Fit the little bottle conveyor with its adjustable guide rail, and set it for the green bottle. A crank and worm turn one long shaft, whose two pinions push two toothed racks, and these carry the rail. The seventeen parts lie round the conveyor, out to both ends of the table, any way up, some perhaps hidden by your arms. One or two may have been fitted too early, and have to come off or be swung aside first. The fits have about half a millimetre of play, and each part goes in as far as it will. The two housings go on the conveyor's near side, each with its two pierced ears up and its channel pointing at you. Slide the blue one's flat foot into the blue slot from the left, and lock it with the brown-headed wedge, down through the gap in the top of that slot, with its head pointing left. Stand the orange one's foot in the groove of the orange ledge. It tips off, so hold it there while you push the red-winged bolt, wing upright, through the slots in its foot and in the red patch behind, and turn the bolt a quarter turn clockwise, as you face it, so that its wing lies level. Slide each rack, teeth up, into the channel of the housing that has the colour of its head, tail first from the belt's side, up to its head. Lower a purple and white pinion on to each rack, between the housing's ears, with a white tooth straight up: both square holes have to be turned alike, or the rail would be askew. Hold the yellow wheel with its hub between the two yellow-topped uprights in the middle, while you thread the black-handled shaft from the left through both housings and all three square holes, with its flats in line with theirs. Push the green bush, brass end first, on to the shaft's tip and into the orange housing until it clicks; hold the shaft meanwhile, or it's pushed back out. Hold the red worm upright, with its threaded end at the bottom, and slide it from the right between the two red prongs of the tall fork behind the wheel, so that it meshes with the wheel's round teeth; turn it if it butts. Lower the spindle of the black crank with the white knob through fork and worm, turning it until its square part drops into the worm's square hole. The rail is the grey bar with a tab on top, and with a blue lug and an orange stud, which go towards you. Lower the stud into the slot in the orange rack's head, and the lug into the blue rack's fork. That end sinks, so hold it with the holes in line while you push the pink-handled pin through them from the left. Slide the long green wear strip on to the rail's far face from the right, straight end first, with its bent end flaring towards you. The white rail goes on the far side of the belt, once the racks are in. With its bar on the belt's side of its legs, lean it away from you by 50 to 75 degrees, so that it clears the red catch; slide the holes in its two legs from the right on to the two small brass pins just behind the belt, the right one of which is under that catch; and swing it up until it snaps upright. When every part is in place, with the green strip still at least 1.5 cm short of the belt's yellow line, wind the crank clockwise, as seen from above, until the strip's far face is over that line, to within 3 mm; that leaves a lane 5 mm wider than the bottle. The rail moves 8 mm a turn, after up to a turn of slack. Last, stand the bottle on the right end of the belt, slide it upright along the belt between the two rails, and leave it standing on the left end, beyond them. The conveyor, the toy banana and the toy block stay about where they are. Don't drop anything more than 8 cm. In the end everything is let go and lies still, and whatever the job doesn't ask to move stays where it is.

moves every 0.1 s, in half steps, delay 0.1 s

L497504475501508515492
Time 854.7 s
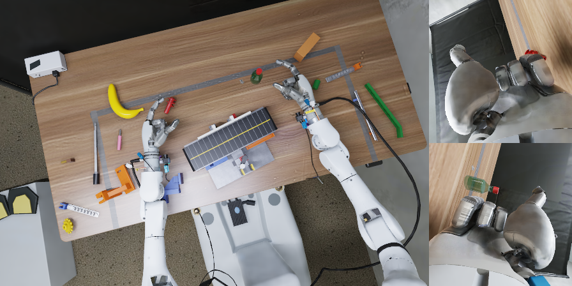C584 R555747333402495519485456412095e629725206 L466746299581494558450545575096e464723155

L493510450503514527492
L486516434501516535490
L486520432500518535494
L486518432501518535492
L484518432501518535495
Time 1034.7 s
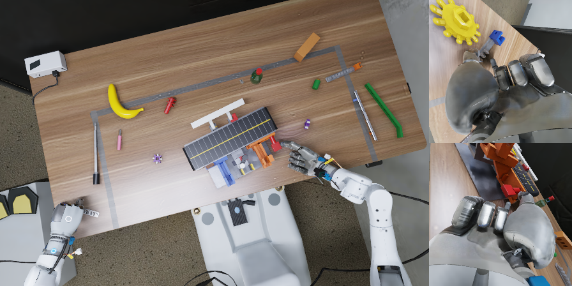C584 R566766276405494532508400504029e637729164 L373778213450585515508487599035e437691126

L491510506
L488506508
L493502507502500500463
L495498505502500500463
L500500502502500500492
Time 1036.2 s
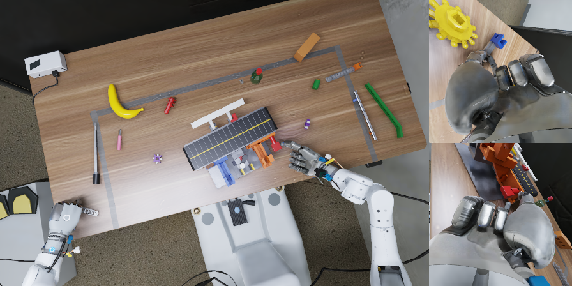C584 R567760276405497532504400503029e638728165 L371773216449585517508484598008e436690127

R511416518512500488500e541482520 L554474516494512501495
R511422516512502488500e555474523 L565484523496514499495
R507450507508500491500 L548490515498510500495
R503452505510498490500 L546490517498510500495
R510440512513500486500 L556486525498510500495
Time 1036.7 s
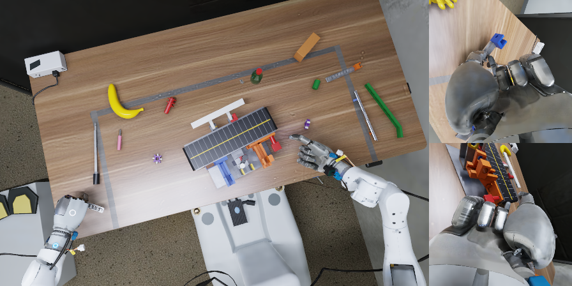C584 R569745279405503532495400494029e647724170 L383768221451585520516487598008e436687122

R510420520517500485500e562458536 L567480533498512500495
R507444516512500490500e567452531 L549488522498510500495
R505464507513496486500 L547490521498510500495
R502468509515496485500 L552482528498510500495e504510501
R507454518519498483500e542460526 L566474537500514500495e504512503
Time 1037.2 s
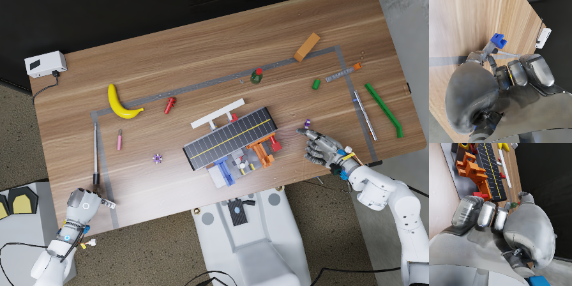C584 R571732283406509533485402484029e655718175 L394765227452585522523489597008e437686121

R506464513514500488500e546452523 L545480531502508500495
R502482509515498487500 L545480531502508500495
R502492509515498485500 L551478532500510500495
R502488513518498483500e522472512 L566472539500514500495
R499488508514498488500e526468511 L543480529500510500495
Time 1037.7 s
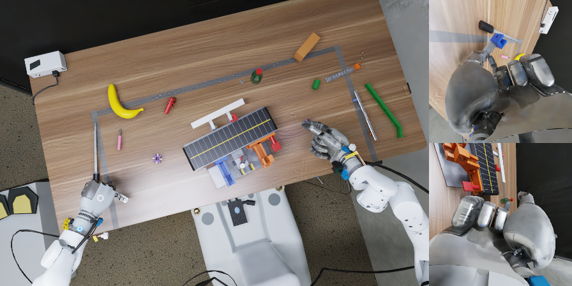C584 R573726287408515535473408470029e662711179 L408760234454585525532489594008e437688122

R497498506514496488500 L543480531500510500495
R497506506515496487500 L551480532500510502495
R498504510517496485500 L565472541502514502495e498508520
R497500506512496490500 L543478531502510500495
R493500503514496490500 L545480531502508500495
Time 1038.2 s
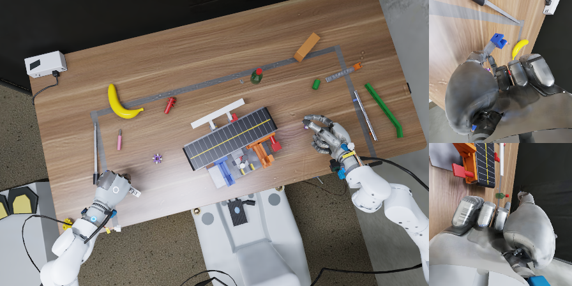C584 R574725290409521535464417457029e665707180 L420756241456585528540490591008e436688125

R491498504518496489500 L552480536500510500495
R487500502519494487500e508490501 L567480541500514500495
R490500498512496490500e506492503 L538478534502510502495
R488498498512496490500 L540476536504508503495e499514526
R486494499516494489500 L552482538502510502495e500518533
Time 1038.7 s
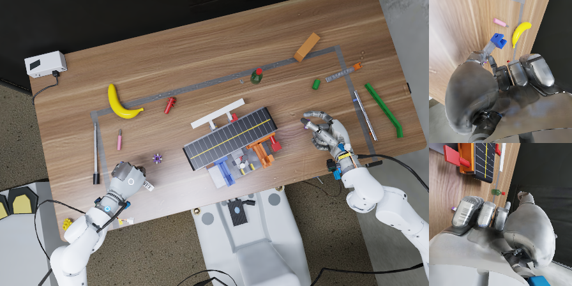C584 R573724292410525536458428445029e666706180 L432754248458585531547491588008e435688130

R482494499521492488500 L571482544500514498495
R486498497514494492500 L544478537502510498495
R483498493512494492500 L539474540504508501495
R481490494516494489500e493510495 L553482541502510500495
R475488493520492490500e493512495 L571486544502514500495
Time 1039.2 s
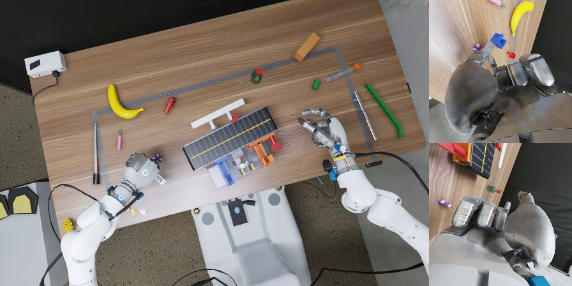C584 R570722292411528536454442433029e666705181 L445753254461586533554493584008e435691138

R481492494513494494500 L543480539504510501495
R481492492511494494500 L545480539504510501495
R477488492518492489500 L553488541502510500495
R470484488520490490500 L569490544502512498495
R478492490511492494500e494508499 L546484537502510498495
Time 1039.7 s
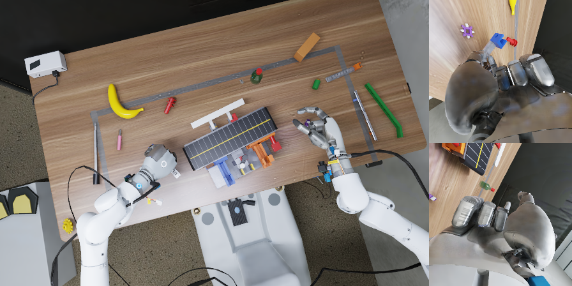C584 R565719291411530536454459421029e666706181 L460752263464586536563493578008e437696148

R478490490514492492500e494510497 L546484537502510500495
R474484487518492491500 L553488541502510500495
R467484481520490492500 L571490546502512498495
R474490485513492494500 L546488535502508498495
R474492485513492494500 L546486535502510500495e506496544
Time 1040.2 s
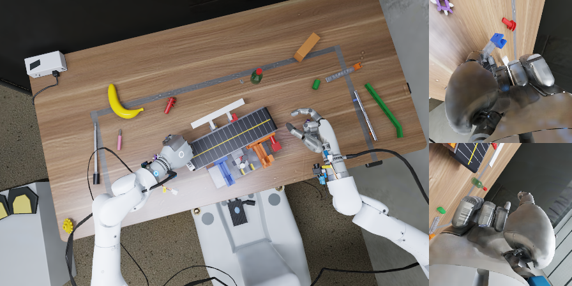C584 R559716288411531534458473414029e666706182 L473751270468586539569493572008e440699159

R471490482518490491500 L554492539500510500495e510494553
R466490477520488490500 L565490545500512500495
R477496483512492492500 L543482539502508500495
R474496479513492494500 L550486536502510500495
R467490471520490492500e497504506 L558492536502512500495
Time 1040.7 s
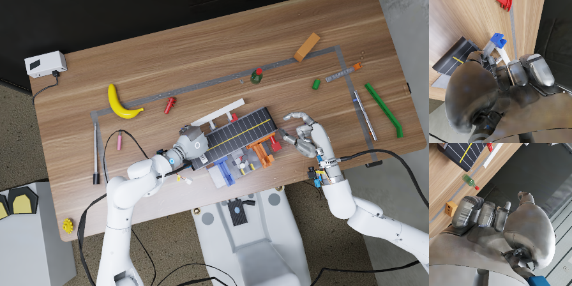C584 R552713283411533532463489408029e666704185 L484751277470586541575495566008e443699170

R461492468520488490500 L572494538500514498495
R455492461520484490500 L558500517502508498495e509496526
R448490453525482488500 L542510494e499500496
R460494462518486491500 L520514481500502500495
R461498460518486493500 L505512487
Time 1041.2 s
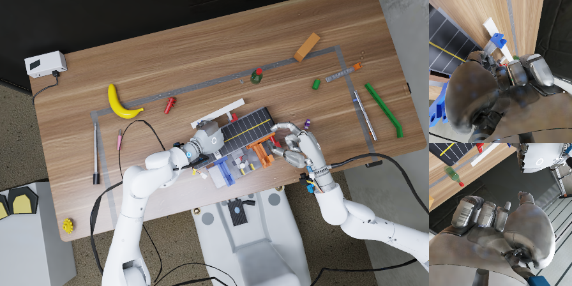C584 R543710275410535528474509404029e666704187 L496753280473586543579494561008e446700175

R454496453522484490500 L501506494
R458500455518486491500
R460504456518486493500
R455508449522484492500
R458512453518484491500
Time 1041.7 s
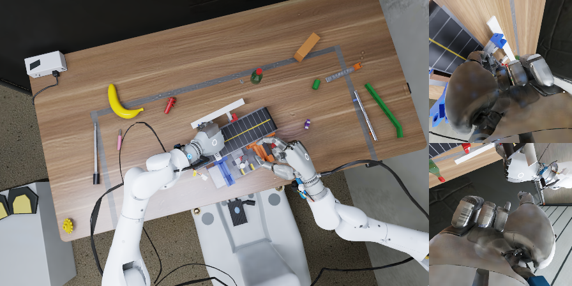C584 R533710263410537523487528405029e664705189 L497754279473586543579494561008e445700174

R460516454516484491500
R460522452520484492500
R459528447520486494500
R463538450516486493500
R465542450514486492500
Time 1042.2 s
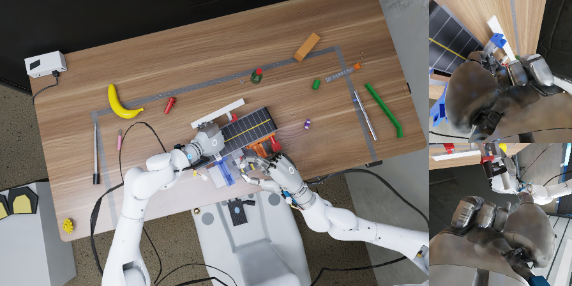C584 R523715251410540518502544410029e661709191 L497754279473586543579494561008e445700174

R468546453516486493500
R478532467511490496500
R481538472509492496500
R480542466511490496500
R478548463509490496500
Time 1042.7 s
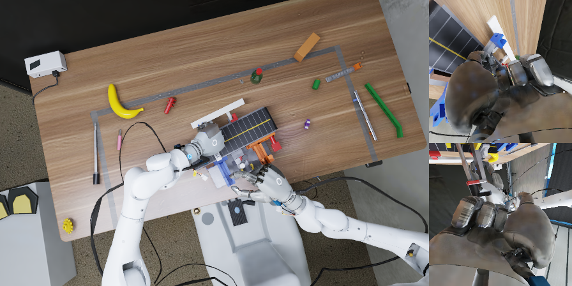C584 R516726239411543512515555418029e658713191 L497754279473586543579494561008e445700174

R483540470509494496500
R486530477507494497500
R487524481504494499500
R490520486504496499500
R492516488
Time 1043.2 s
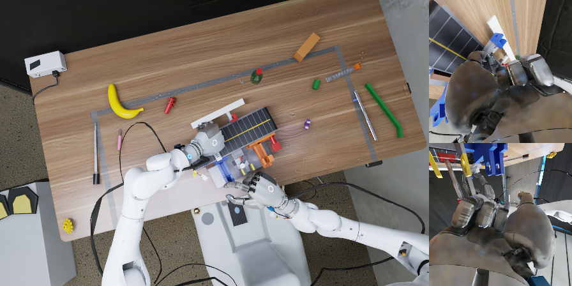C584 R513734233412545510521559422029e655716190 L497754279473586543579494561008e445700174

R492512490504498499500 Le494492501
R494510491 Le494492501
R494508491502498500500 L495496505
R494510491502496500500 L495492507
R494510491 L497496506
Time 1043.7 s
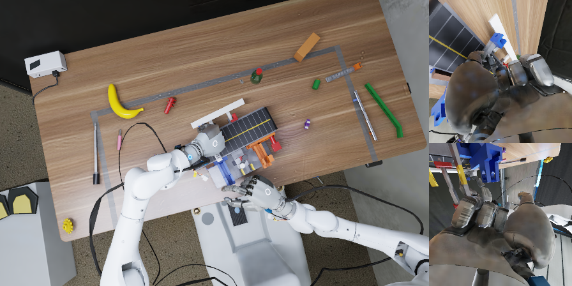C584 R511737231412546510523560423029e653717190 L497754278474587542579494561008e445699174

R496504497 L497496506
L499496506
L497496506
L497496506
L497496506
L497496506
L497496506
L499498504
hold
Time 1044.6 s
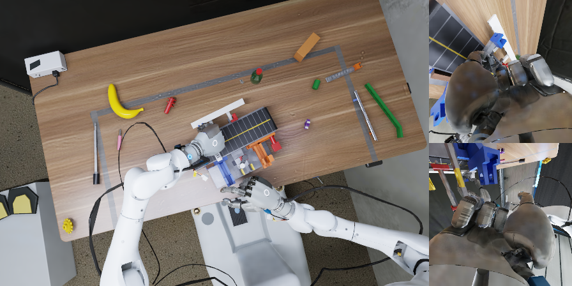C584 R511738230412546509523561424029e653718190 L497754279474587543579494561008e445699174

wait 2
L503504496501502504495
L503508493503504507495
L508506491503506505495
L506506489
L504504489
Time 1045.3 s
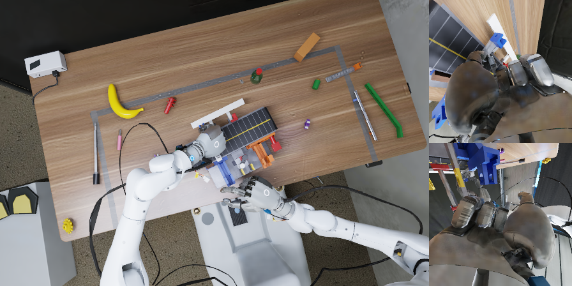C584 R511738230412546509523561424029e653718190 L497755278472585545581496559008e445699174

L504504491
L501502496
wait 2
L498498498
L498498498498500502495
hold
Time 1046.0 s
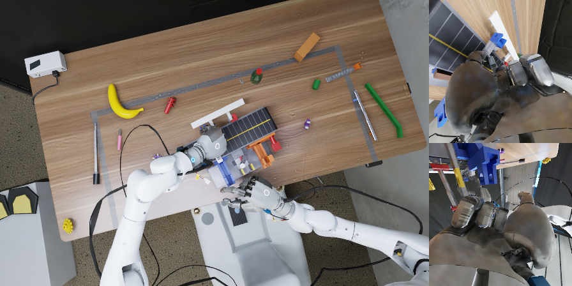C584 R511738230412546509523561424029e653718190 L498755277471585544581496559008e444699173

hold
hold
hold
L505500497
L507500493
L508500489
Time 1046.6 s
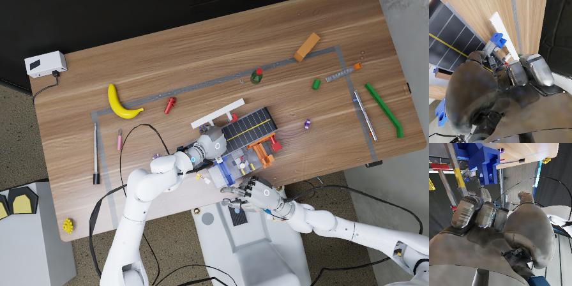C584 R511738230412546509523561424029e653718190 L498755277471585544581497559008e444699173

L507500487
L501500492
hold
hold
hold
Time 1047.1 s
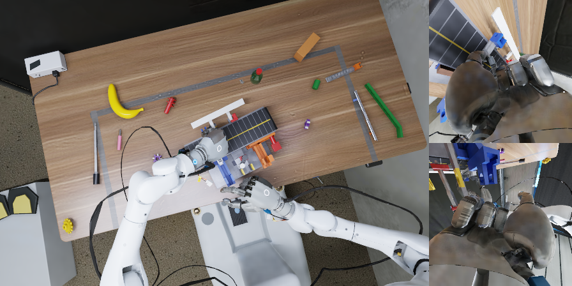C584 R511738230412546509523561424029e653718190 L499755275471585544581497558008e444700172

L503500494
L506500489
L506502489
L508502489
L509500487
L508500489
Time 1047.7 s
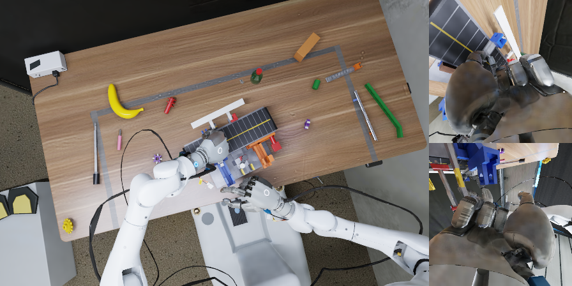C584 R511738230412546509523561424029e653718190 L500755273471585544581497559008e444700171

L508502489498502500495
L509502487
L508500489
L505500493
hold
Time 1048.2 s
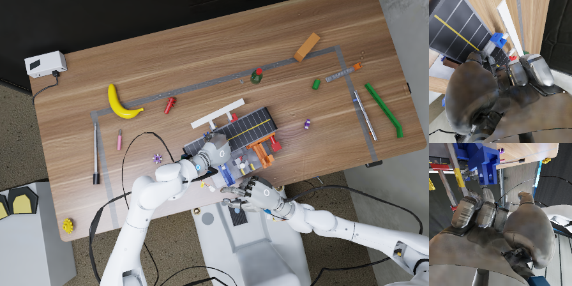C584 R511738230412546509523561424029e653718190 L501755271471585544581498558008e444700170

hold
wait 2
L500500500500500500524
L500500500500500500524
L500500500500500500516
hold
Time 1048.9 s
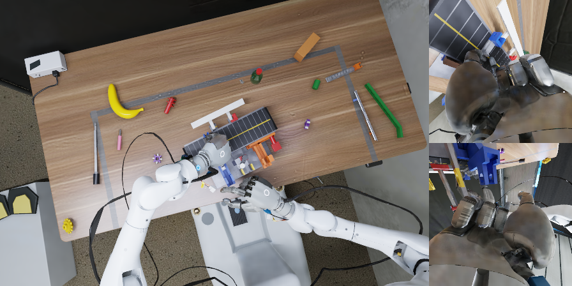C584 R511738230412546509523561424029e653718190 L501755271471585544581498558025e444700169

hold
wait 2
L500492500
L500484500
L500472502
L498466502
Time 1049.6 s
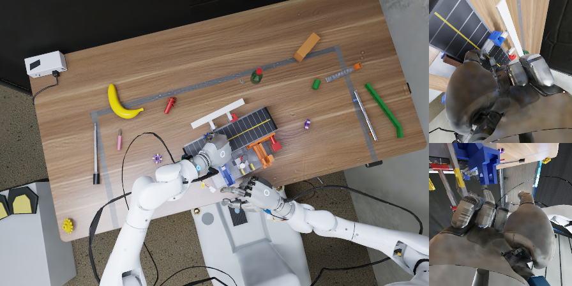C584 R511738230412546509523561424029e653718190 L502753270472586543581498558026e443700170

L497476504
L497490504
hold
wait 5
R526492511498502498500 L493492505495494495507
R552484524497504495500 L486482510490488490507
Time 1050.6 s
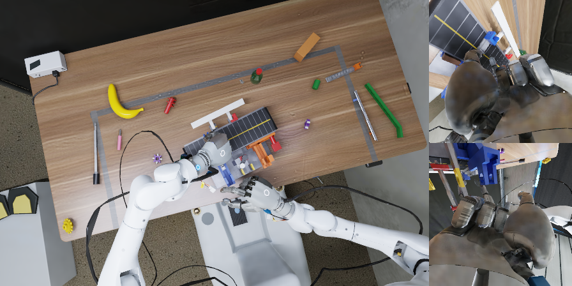C584 R512738230412546509523560424029e654716190 L501749271472586543581498559028e443698171

R565478531495504493500 L481476517490486488500
R563480534493506493500 L478476520490486488508
R562482538494506491500 L476476520488484488508
R562484538494506491500 L478476520488482488505
R562484540494506491500 L478484520488482486508
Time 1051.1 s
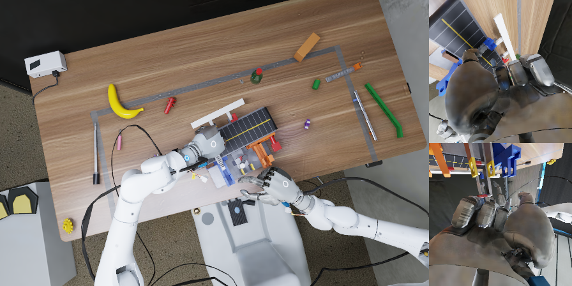C584 R528733240415552511523554419029e665701194 L496744274477593529572496569039e442696174

R562484538493506493500 L478492520488484486508
R560484540493506493500 L478496520487482485500
R558484538492506490500 L480504521487482485508
R560482538494506491500e521412516 L478512518488482486507
R558482538494504491500e518428491 L479520516487484485500
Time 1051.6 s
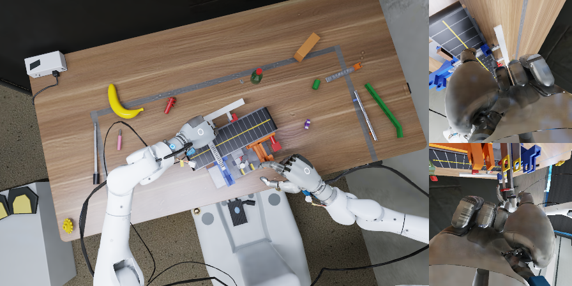C584 R541729250419557512521547414029e672685197 L492743277486598517562496579051e443694177

R558488536492504490500 L481526515487484485500
R565496535490506490500 L482528517486484487500
R570496538488508490500e523492421 L484528517488484488500
R577494543486508487500e526520397 L490524508490488490500
R586488553488512490500 L496520499492490490500
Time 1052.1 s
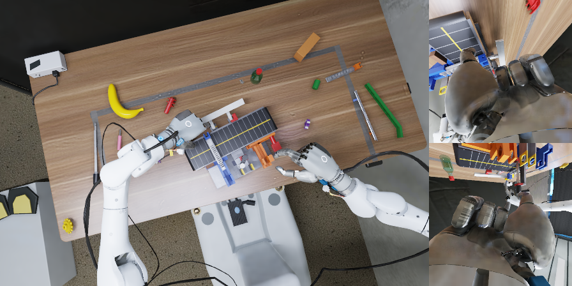C584 R553725259423563510522541411029e676675191 L487750281495600504550499586052e445695179

R577484553491512492500 L499518494494490491500
R565482545493508493500e505514450 L499514494495494495500
R563482545493508493500e504514456 L499508494
R564478549493510495500
R562476548493508493500
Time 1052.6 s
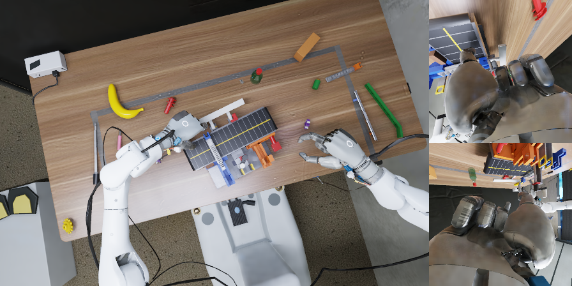C584 R571722270429570510517531407029e679679175 L486753280499600500546500589052e445696179

R562482547494508491500
R562480547493508493500
R563482545491508492500
R559484544493506493500
R552484538495506493500
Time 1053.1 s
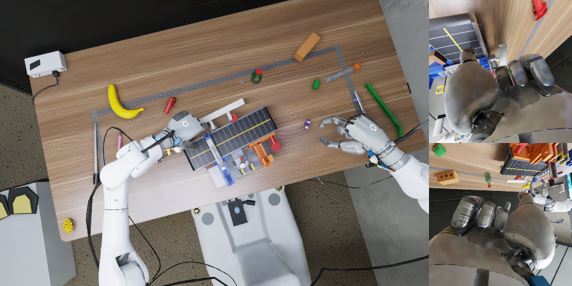C584 R587717282435575509513523403029e679677173 L487753280500600500546500589052e445696179

R539488530495504495500e500504502
R528492526497504495500e499506506
R523496527496504497500
R520498522496504497500
R515498517
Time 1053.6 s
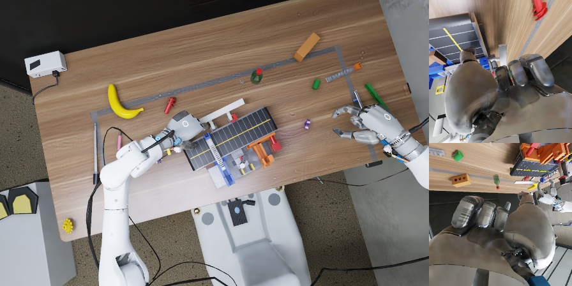C584 R594716287438578508511519402029e679677174 L487753280500600500546500589052e445696178

R512498512498502498500
R510498512
R510498512498500498500
R510498512498500498500
R508498510498502498500
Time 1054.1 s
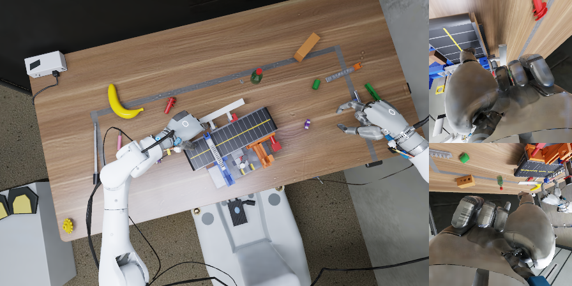C584 R597716291440579508509517402030e679676176 L487753280500600500546500589052e445696178

R505498507
hold
hold
hold
L506502489
L513502476
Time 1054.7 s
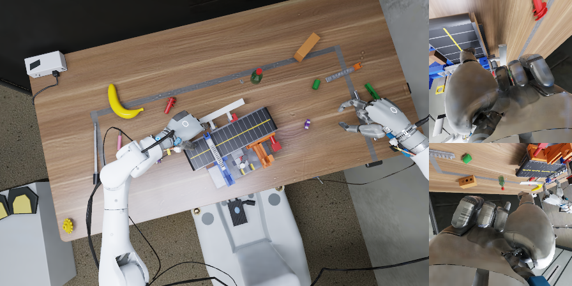C584 R598716292440580508509516402030e679676176 L487752280500600500546500589052e445697178

L517504465
L518508461
L518510459
L518512457
L518514457498502500500
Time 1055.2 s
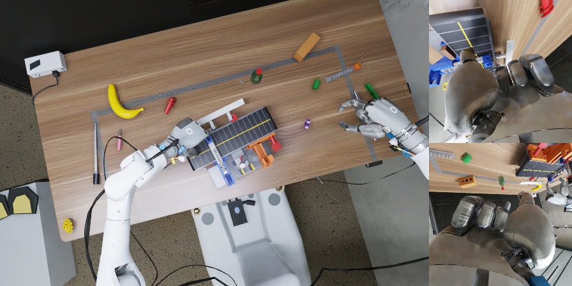C584 R598716292440580508509516402030e679676177 L491751273500600501545499589052e443699170

L518512459
L518510459
L518508461
L517508465
L514508468
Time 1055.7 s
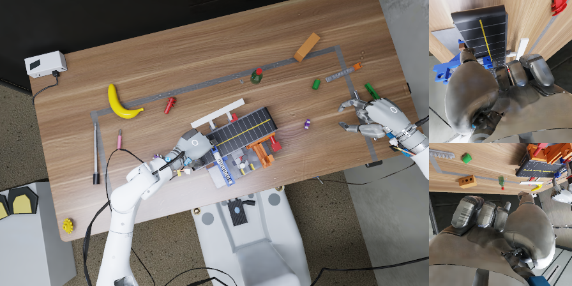C584 R598716292440580508509516402030e679676177 L495752265500600501546499589052e441700163

L511506474
L507504485
L506502489
L507502487
L507502485
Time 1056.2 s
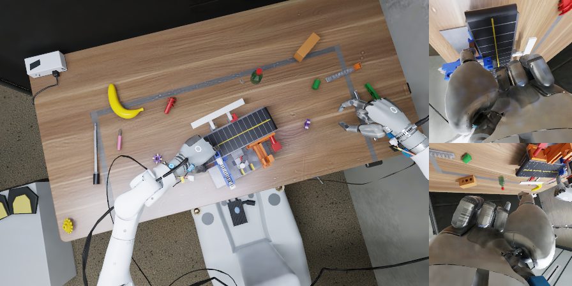C584 R598716292440580508509516402030e679676177 L497753260500600500546500589052e440700158

L507502483
L507502485
L506502491
L503502496
hold
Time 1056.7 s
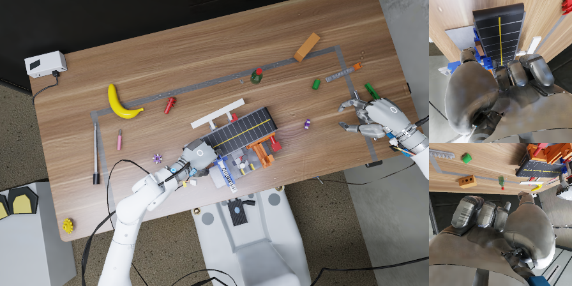C584 R598716292440580508509516402030e679676177 L498753258500600500546500589052e440700156

hold
L503500496
L503500493
L504502491
L506502491
L503502493
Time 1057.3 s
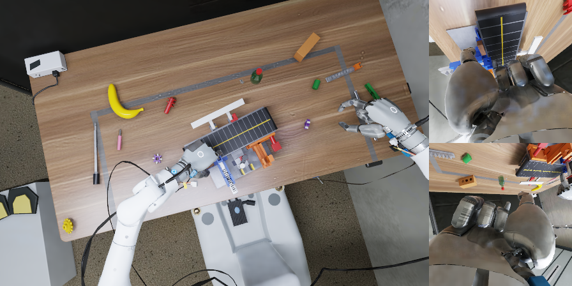C584 R598716292440580508509516402030e679676177 L499753257500600500546500589052e439700155

L503500496
hold
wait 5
L499498508
L495496515
L495496515
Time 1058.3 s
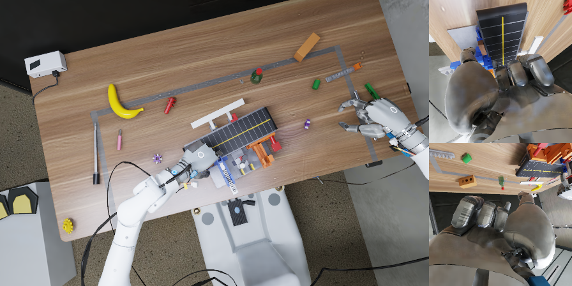C584 R598716292440580508509516402030e679676177 L499753257500600500546500589052e439700156

L493484527
L493474535
L494476529
L495486517
L497498507
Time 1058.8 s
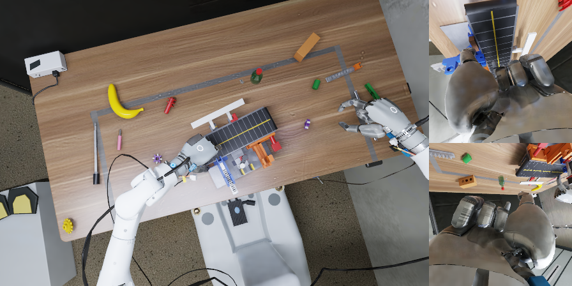C584 R598716292440580508509516402030e679676177 L498750261500600500546500589052e440699159

L497500506
L497498506
L495498505
L495500505
L495500503
L495500503
L495500503
L497500504
L497500504
L495500503
R508520520500498488500 L495500503
R516540542503494474500 L495500503
R516540544505494474500 L497500504
R516538544504496476500 L497500504
R520546547503496472500e486496550 L497500504
